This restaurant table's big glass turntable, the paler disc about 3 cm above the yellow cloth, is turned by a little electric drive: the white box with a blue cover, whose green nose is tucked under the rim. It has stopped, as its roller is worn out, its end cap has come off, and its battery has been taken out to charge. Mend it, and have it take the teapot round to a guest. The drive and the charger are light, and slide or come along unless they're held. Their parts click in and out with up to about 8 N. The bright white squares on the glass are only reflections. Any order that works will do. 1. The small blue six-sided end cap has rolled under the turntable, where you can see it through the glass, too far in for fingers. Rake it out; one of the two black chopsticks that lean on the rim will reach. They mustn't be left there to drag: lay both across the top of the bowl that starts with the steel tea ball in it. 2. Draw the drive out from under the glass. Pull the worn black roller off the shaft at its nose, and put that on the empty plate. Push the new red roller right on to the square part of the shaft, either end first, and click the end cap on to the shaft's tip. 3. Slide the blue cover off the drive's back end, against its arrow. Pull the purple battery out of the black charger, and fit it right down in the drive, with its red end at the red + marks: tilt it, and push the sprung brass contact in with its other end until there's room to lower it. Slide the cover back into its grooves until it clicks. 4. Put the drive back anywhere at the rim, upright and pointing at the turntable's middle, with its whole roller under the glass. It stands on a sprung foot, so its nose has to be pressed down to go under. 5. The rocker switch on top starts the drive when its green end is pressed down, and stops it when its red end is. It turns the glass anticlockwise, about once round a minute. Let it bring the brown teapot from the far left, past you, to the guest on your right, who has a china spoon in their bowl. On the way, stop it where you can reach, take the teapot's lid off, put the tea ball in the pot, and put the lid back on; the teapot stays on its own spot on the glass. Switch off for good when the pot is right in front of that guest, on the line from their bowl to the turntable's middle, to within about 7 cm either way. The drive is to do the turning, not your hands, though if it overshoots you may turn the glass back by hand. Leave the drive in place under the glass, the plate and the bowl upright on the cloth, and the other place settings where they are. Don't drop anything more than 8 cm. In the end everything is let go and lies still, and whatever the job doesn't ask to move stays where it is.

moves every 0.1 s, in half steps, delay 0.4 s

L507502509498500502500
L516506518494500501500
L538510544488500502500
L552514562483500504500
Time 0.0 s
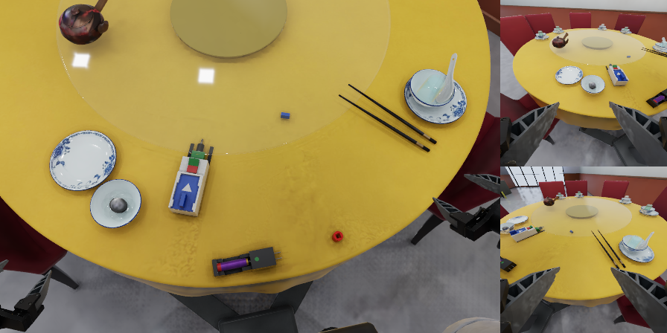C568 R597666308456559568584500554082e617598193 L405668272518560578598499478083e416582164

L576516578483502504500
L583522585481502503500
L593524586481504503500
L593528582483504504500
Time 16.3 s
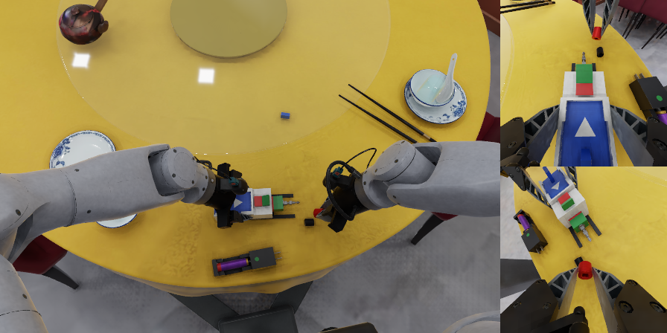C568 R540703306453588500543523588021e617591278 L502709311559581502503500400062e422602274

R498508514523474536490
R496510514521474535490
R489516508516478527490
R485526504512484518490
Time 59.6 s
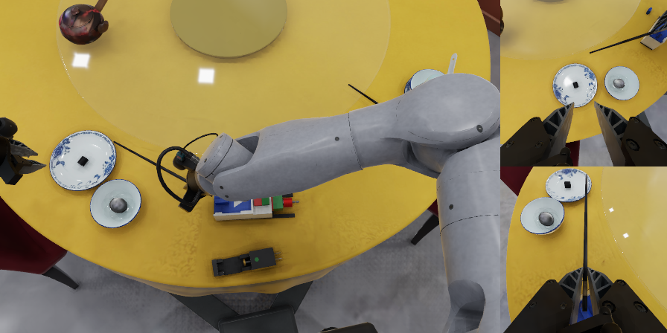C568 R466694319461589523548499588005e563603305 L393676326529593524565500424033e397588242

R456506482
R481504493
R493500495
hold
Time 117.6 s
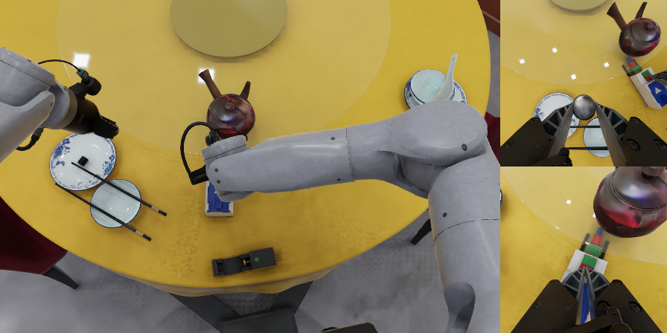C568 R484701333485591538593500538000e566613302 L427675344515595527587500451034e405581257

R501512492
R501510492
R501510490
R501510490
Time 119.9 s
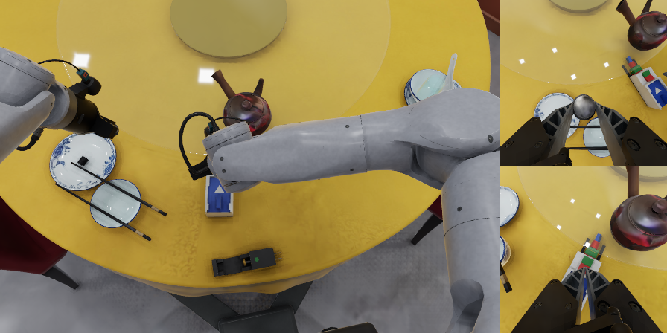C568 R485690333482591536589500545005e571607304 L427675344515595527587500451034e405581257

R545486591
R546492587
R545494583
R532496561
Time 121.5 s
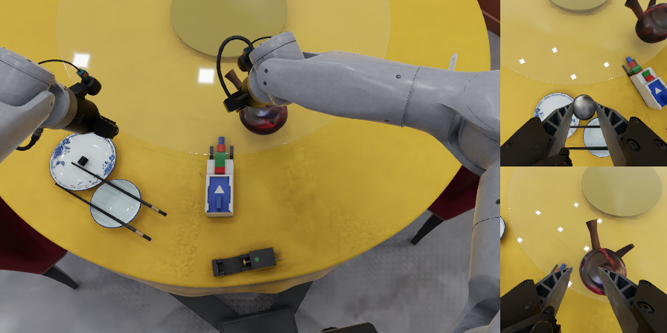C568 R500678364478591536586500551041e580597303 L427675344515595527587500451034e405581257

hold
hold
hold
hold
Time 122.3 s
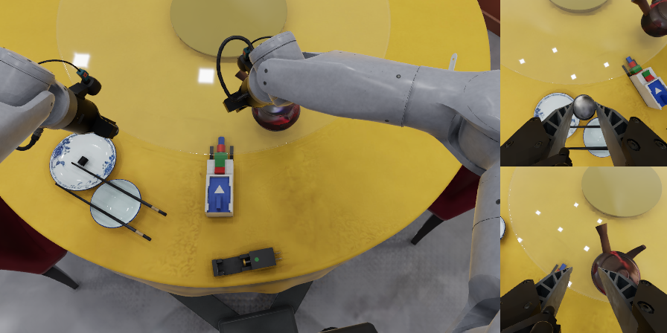C568 R500678364478591536586500551041e580597303 L427675344515595527587500451034e405581257

hold
hold
hold
hold
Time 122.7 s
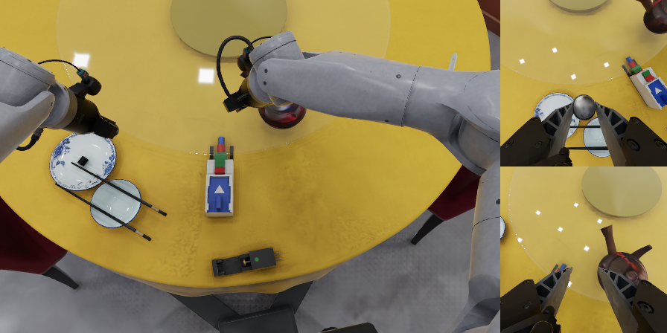C568 R500678364478591536586500551041e580597303 L427675344515595527587500451034e405581257

hold
hold
hold
hold
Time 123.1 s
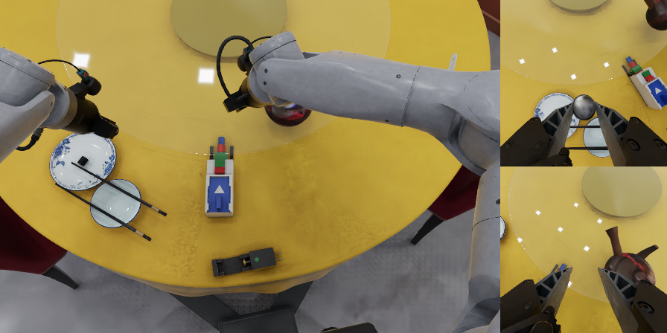C568 R500678364478591536586500551041e580597303 L427675344515595527587500451034e405581257

hold
hold
hold
hold
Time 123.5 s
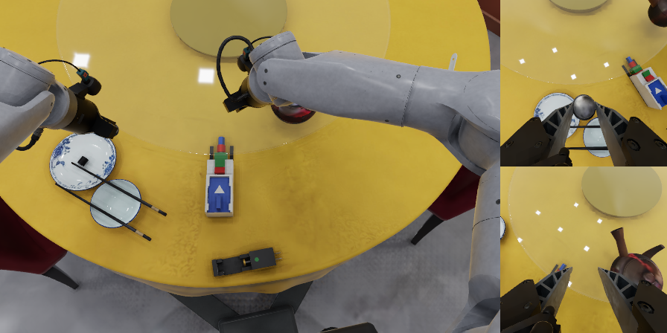C568 R500678364478591536586500551041e580597303 L427675344515595527587500451034e405581257

hold
hold
hold
hold
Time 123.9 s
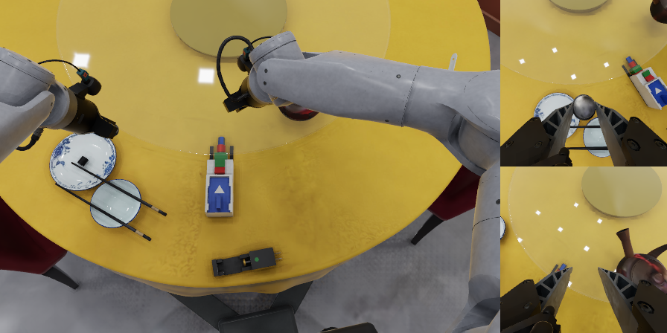C568 R500678364478591536586500551041e580597303 L427675344515595527587500451034e405581257

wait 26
R495506489500502500500
R491512480
R475528450498506500460
R464540428496510499460
R449552402496508499474
R447556393496510499493
R444562383494508499500
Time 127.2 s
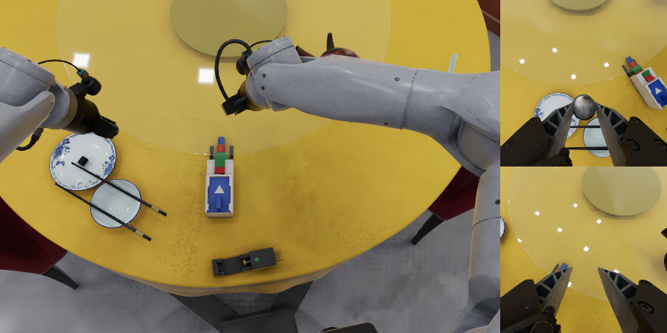C568 R499679362479590538587499549034e579598303 L427675344515595527587500451034e405581257

R444562385496508499500
R461558418496506499500
R477554452
R494538485
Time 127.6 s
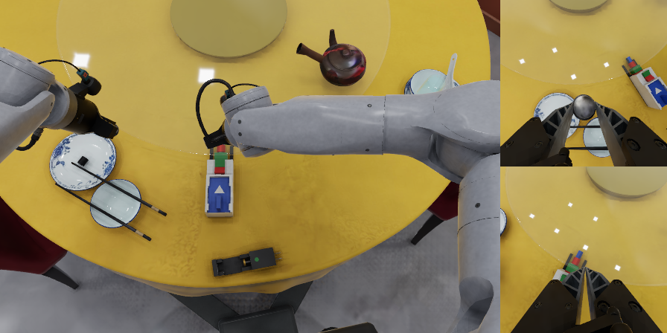C568 R490688345483591539591499541000e574604303 L427675344515595527587500451034e405581257

R499524492
R501512496
R500510498
R500508498
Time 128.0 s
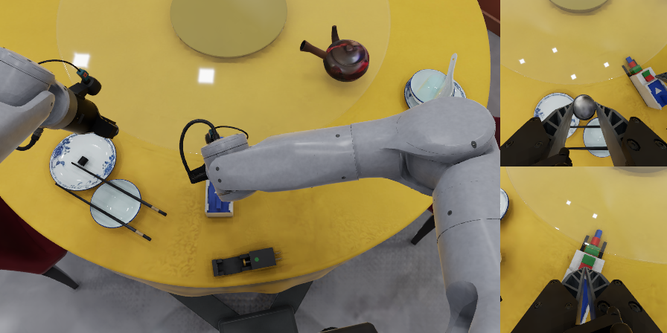C568 R484698332485591538593500538000e568612303 L427675344515595527587500451034e405581257

R500508498
R500508498
R500508498
R500508498
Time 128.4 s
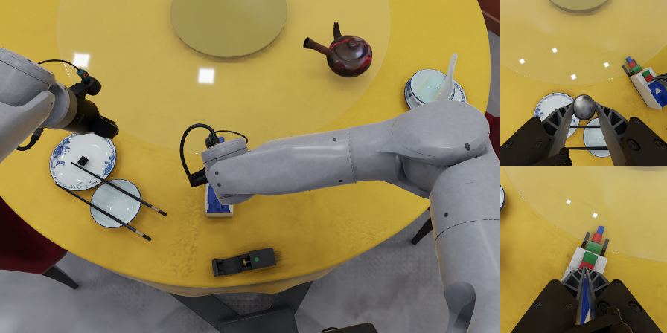C568 R484700331485591538593500538000e567613302 L427675344515595527587500451034e405581257

R500508498
R501510496
R501512494
R501514492
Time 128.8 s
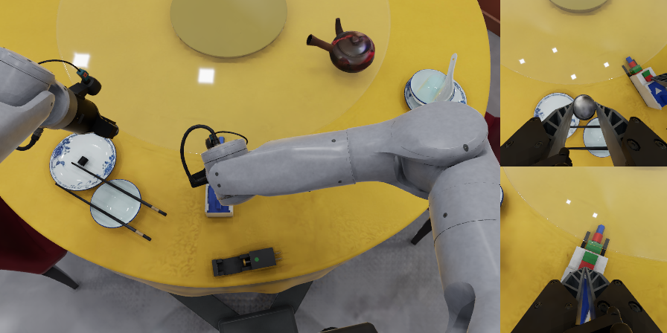C568 R484701331485591538593500538000e567613302 L427675344515595527587500451034e405581257

R501516492
R501514490
R504512488
R504512488
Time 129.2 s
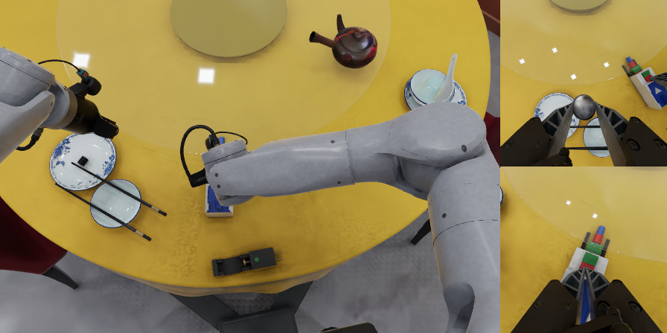C568 R483702332485591539593500537000e566614302 L427675344515595527587500451034e405581257

R504512488
R504512488
R504512488
R504512488
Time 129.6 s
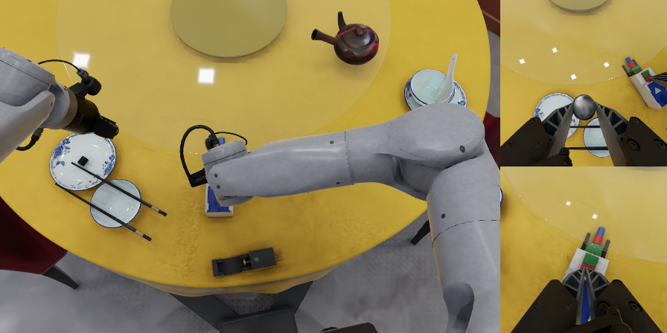C568 R483702332484591539593500537000e566614302 L427675344515595527587500451034e405581257

R504512488
R504512488
R504512488
R504512488
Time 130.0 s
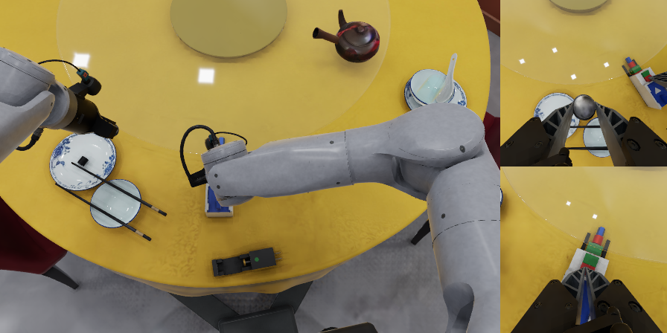C568 R483702332484591539593500537000e566614302 L427675344515595527587500451034e405581257

R504512488
R506512489
R505508491
R505506493
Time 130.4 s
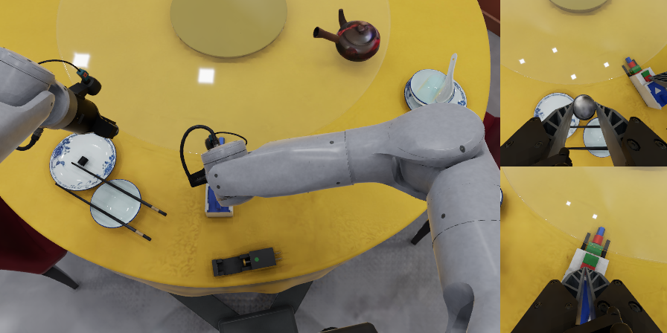C568 R483702332484591539593500537000e566614302 L427675344515595527587500451034e405581257

R505502495
R505498497
R504500499
R502502498
R502504498
R502504498
R502504498
R502506498
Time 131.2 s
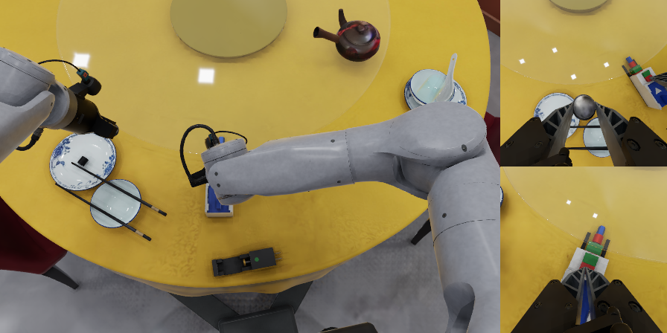C568 R483701332485591538593500538000e566613302 L427675344515595527587500451034e405581257

R502506498
R503506496
R503506496
R501506496
R501506496
R501506496
R501506494
R501506494
R501508494
R501508492
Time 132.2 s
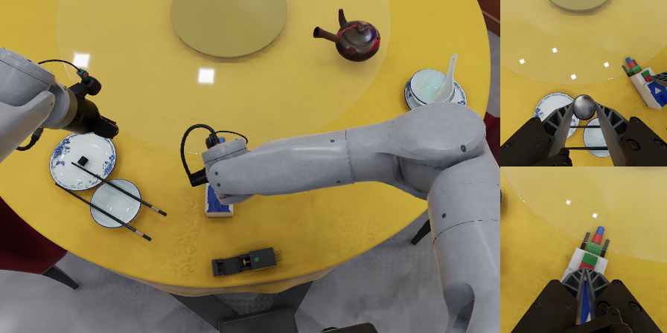C568 R484702332485591538593500537000e566614302 L427675344515595527587500451034e405581257

R501508492
R501508492
R501508494
R501506494
R501504496
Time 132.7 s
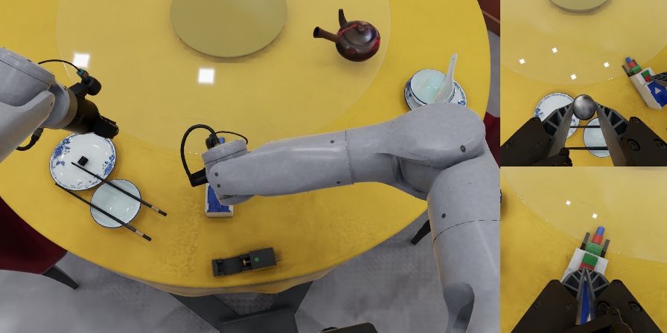C568 R484702332485591539593500537000e566614302 L427675344515595527587500451034e405581257

R501504496
R501504496
R501504496
R501504496
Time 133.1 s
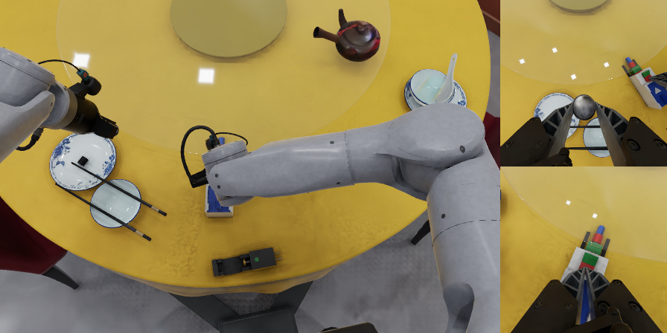C568 R484702332485591539593500537000e567614302 L427675344515595527587500451034e405581257

R501504496
R501504494
R501504496
R501506496
R501504496
R501490496
R500476498
R516462514
R535454535502498502500
R570464561504498503500
R596478574504498503500
R615488583502498500500
R618488582502498498500
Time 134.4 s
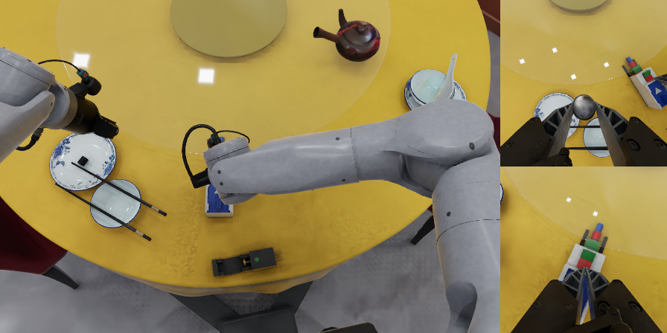C568 R486699331485592536592500539000e570612302 L427675344515595527587500451034e405581257

R617486583504498499500
R614488581504498501500
R616488581504500501500
R618488582504498499500
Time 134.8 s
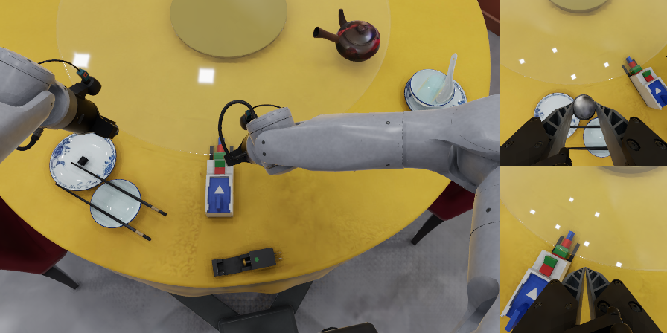C568 R504697343482592535590501543000e584606300 L427675344515595527587500451034e405581257

R618486582504498499500
R616486579504498501500
R614486579504498501500
R616488577502498498500
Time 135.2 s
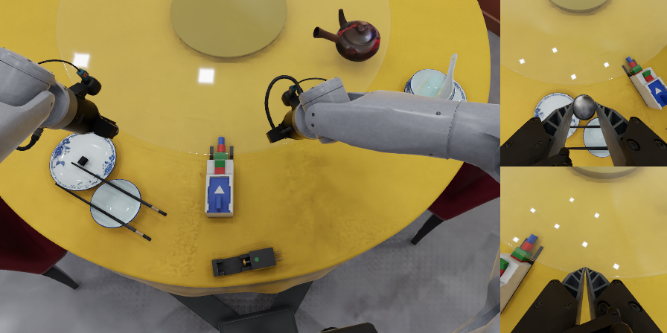C568 R526696356481592535588501547000e596601295 L427675344515595527587500451034e405581257

R601494573
R587502569504500499500
R562514559
R549524552
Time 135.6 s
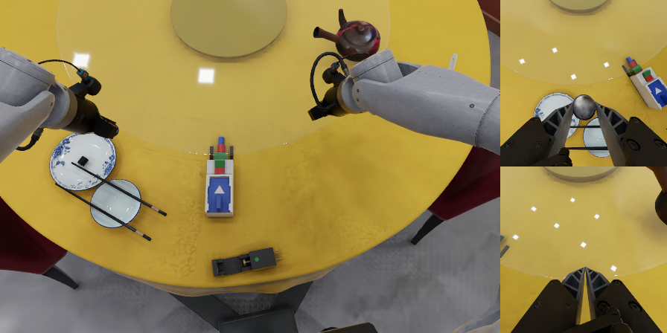C568 R548696370479592534586501551000e601599293 L427675344515595527587500451034e405581257

R525528534
R508528517
R497524508
R497516506
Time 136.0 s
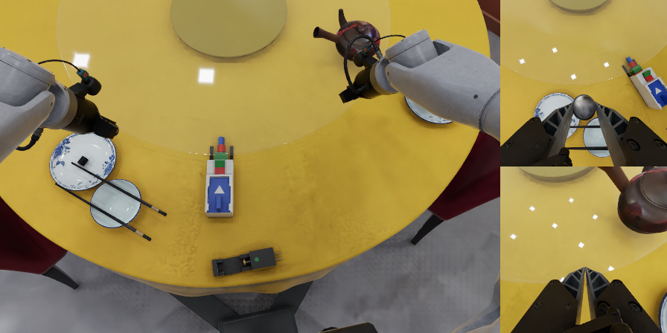C568 R565698382479591534586500551000e598600294 L427675344515595527587500451034e405581257

R497510506
R497508506
R490506497
R486504488
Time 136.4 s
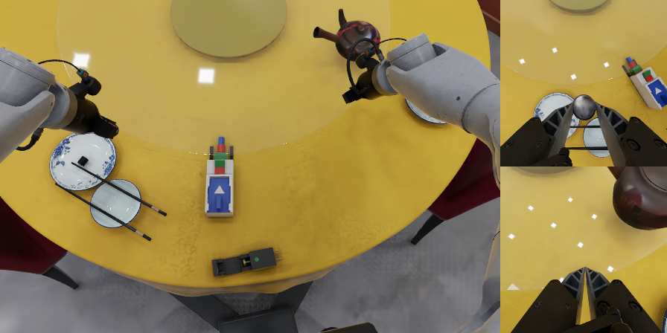C568 R567704384480592535586500551000e593604297 L427675344515595527587500451034e405581257

R475504478
R471504474
R464504469
R460504466
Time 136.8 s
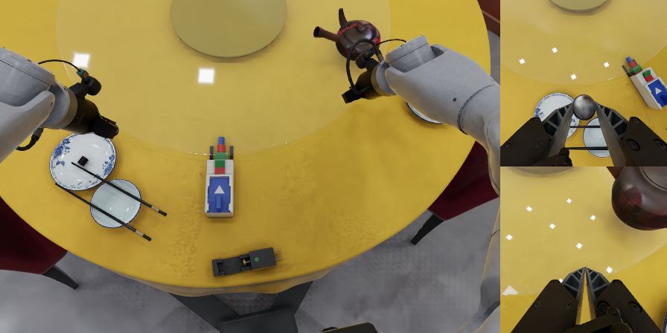C568 R567705385480591537586498550000e593605296 L427675344515595527587500451034e405581257

R457504462
R457504462
R453504461
R453504461
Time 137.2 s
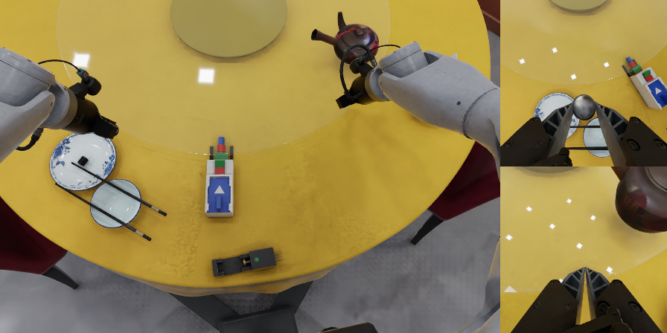C568 R562705381481591537586498550000e596604295 L427675344515595527587500451034e405581257

R451504461
R451504461
R451504463
R451504465
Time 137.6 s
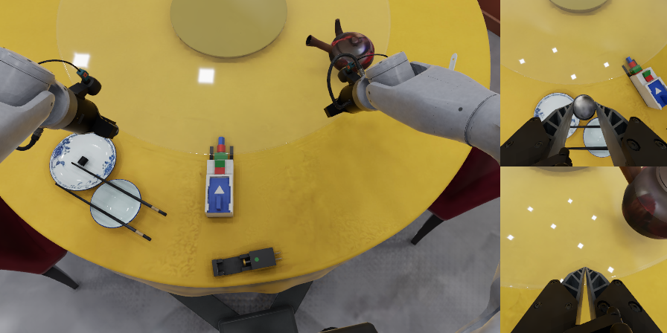C568 R556705376480591537586498550000e598603294 L427675344515595527587500451034e405581257

R452504467
R450504469
R448504468
R446504468
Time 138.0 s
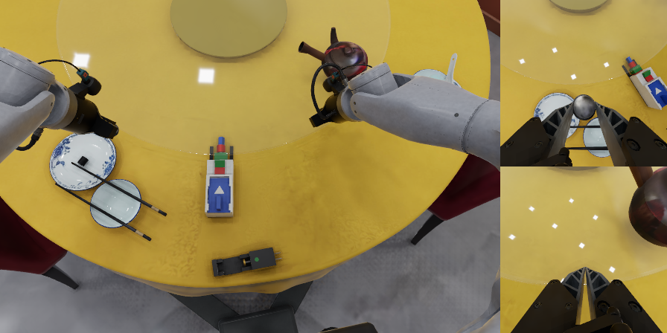C568 R547705369480591536586499551000e599603293 L427675344515595527587500451034e405581257

R446504470
R443504472
R445504474
R445504474
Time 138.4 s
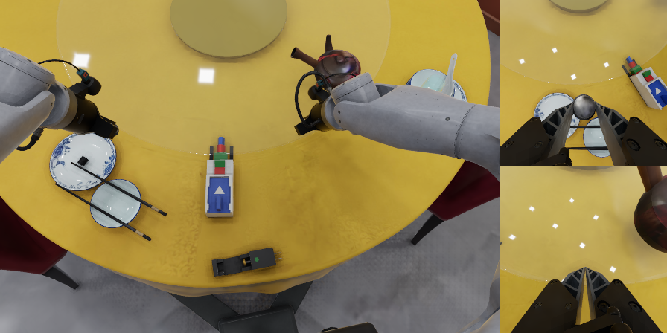C568 R537705363480591536586499550000e597604294 L427675344515595527587500451034e405581257

R447504476
R447504478
R447504478
R446504480
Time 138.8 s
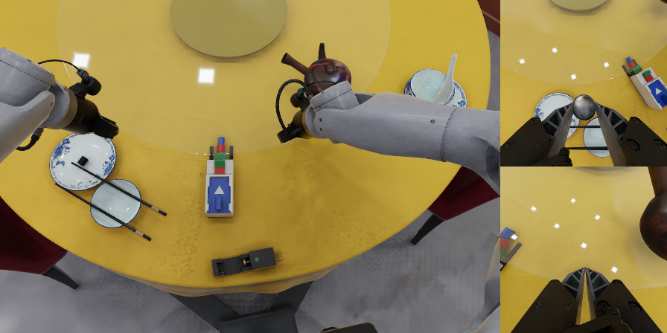C568 R528705359480591536586499551000e594605296 L427675344515595527587500451034e405581257

R444504482
R444504482
R446504484
R447504486
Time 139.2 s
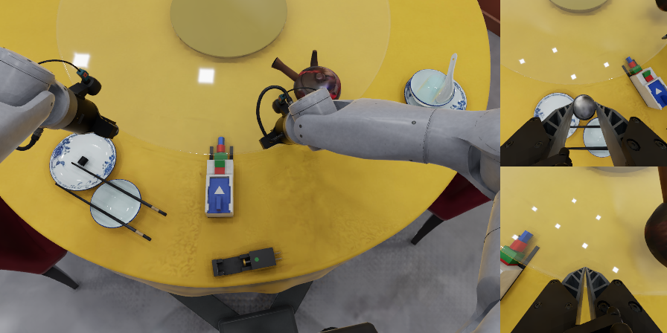C568 R518705356480591536586499551000e589607298 L427675344515595527587500451034e405581257

R447504488
R445504488
R445504490
R447504490
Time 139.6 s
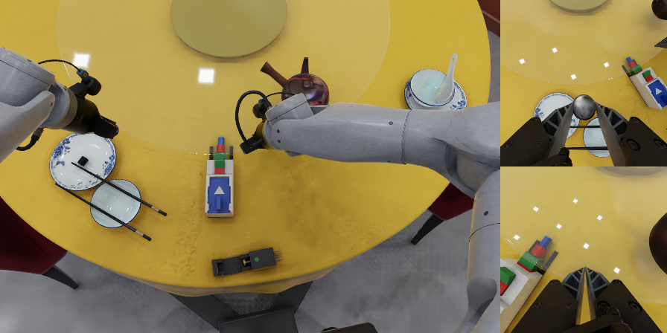C568 R507705353479591536586499551000e583609300 L427675344515595527587500451034e405581257

R447504492
R448504495
R446504496
R448504497
